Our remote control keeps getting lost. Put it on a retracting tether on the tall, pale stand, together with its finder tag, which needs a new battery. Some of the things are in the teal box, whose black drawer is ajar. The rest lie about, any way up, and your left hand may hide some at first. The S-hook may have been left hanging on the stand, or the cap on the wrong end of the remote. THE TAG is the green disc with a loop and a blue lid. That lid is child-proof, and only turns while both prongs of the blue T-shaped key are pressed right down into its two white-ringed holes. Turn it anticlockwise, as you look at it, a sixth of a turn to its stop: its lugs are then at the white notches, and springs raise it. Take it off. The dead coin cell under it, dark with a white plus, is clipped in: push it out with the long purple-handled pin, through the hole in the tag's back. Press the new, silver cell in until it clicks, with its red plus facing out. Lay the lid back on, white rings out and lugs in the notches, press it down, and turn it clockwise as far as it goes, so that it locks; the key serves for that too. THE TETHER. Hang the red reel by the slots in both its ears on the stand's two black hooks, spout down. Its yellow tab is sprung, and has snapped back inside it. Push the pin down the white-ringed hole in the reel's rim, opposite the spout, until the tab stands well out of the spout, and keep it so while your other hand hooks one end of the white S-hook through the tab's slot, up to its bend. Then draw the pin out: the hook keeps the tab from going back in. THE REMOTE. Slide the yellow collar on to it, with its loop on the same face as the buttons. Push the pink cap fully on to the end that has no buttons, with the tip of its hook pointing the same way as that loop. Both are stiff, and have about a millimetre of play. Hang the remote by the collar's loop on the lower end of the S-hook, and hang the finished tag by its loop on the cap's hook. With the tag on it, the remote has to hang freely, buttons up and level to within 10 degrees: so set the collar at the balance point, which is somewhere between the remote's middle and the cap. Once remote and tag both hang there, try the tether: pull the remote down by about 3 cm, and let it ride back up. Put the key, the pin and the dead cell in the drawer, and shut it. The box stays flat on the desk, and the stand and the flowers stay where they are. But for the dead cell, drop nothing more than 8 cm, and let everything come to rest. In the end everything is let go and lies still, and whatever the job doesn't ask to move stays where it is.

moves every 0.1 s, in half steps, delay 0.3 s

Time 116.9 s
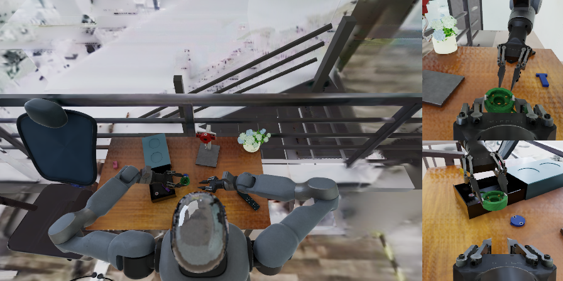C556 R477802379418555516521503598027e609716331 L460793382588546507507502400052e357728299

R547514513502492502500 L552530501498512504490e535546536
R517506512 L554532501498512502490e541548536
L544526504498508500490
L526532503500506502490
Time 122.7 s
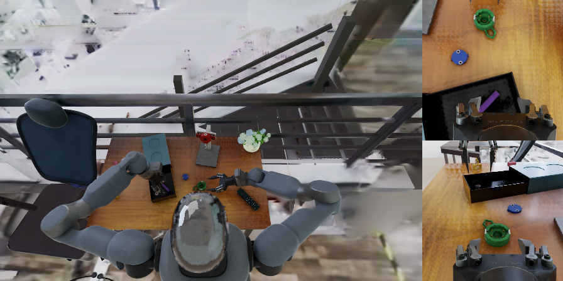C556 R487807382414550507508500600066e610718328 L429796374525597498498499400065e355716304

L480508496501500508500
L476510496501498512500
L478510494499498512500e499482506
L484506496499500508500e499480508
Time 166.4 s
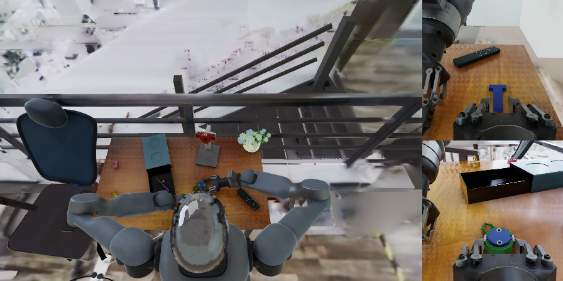C556 R478812382414551507509501600052e605724333 L501810347587549500500500400033e364724320

L510510503
L508510503
L506508503
L502506502
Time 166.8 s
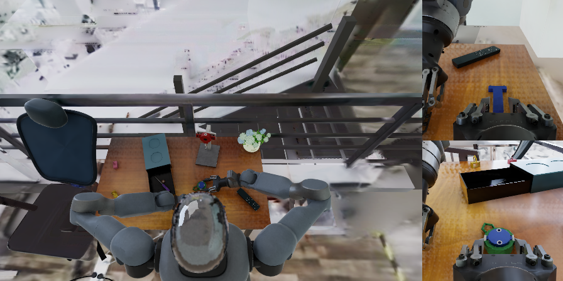C556 R478812382414551507509501600052e605724333 L503811347587549500500500400033e365725322

L498504504
L498504504
L498504504
L498504502
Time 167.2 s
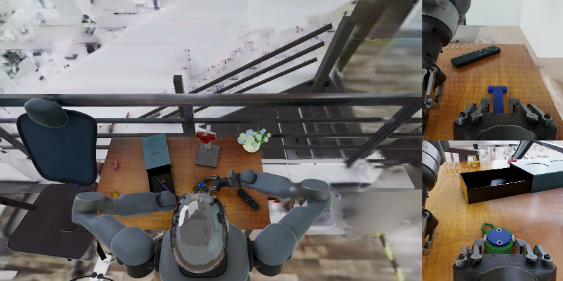C556 R478812382414551507509501600052e605724333 L504812347587549500500500400033e366726323

L498504502
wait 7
L500500500500500500467
L502500500500500500467
L502500500500500500478
L500500500500500500483
L500500502500498500483
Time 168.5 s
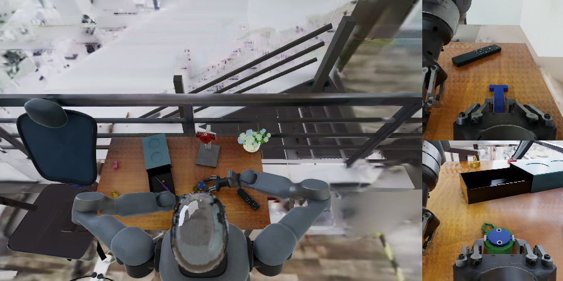C556 R478812382414551507509501600052e605724333 L504813348587549500500500400022e366726323

L500500502500498500483
hold
hold
hold
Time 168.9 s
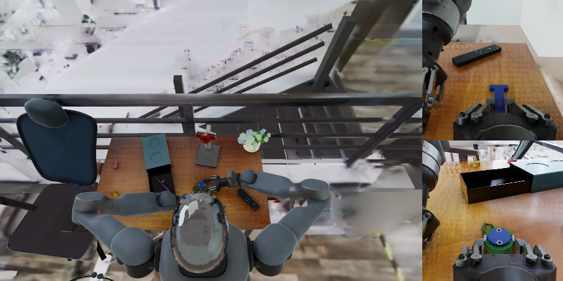C556 R478812382414551507509501600052e605724333 L504813348587549500500500400017e366726323

hold
L494464501502506502490
L487430505506510505490
L480432516515520508490
L475460514519528510490
L466480521521530512490e498478504
L463484527521530512490e498480504
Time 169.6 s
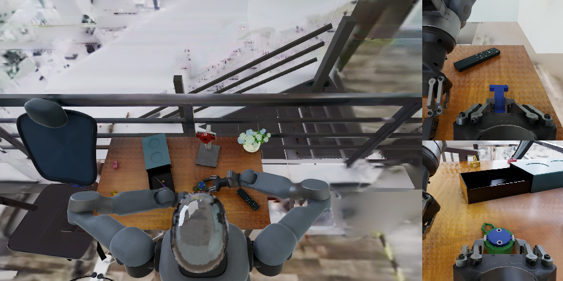C556 R478812382414551507509501600052e605724333 L502807348586551498497501400017e364722322

L463484531521528512490
L465484529521530512490
L469484525523530514490
L469484527523528516490
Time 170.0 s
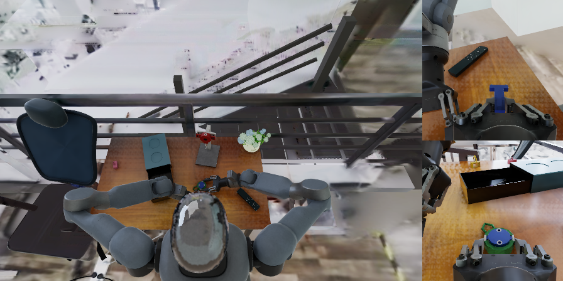C556 R478812382414551507509501600052e605724333 L495801351578561487473515405018e364716323

L474482524523528516490
L478484524523528516490
L480484522520528518490
L480486524522526518490e514486521
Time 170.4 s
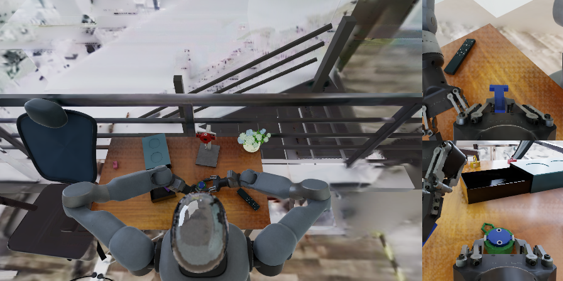C556 R478812382414551507509501600052e605724333 L488799355569570482454523414018e365711326

L479486526522526518490e514488519
L482486520522526520490
L488486521524526518490
L488486519524526518490
